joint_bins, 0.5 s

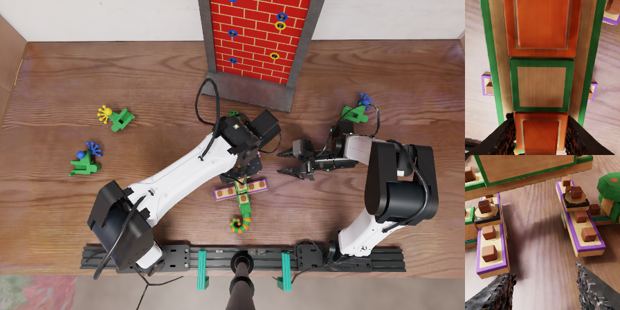R joints -5 106 45 -36 -71 -98, 262 -115 69, 4 94 -35, 100 -5 0, 43. L joints -50 98 82 -72 0 -65, 216 12 141, 5 -2 -100, 28 -96 3, 30. Camera 0 21 873, 34 1 -94, 0 -100 -1

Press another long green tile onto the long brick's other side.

128 128 128 128 128 128 119 128 132 130 130 128 128 54
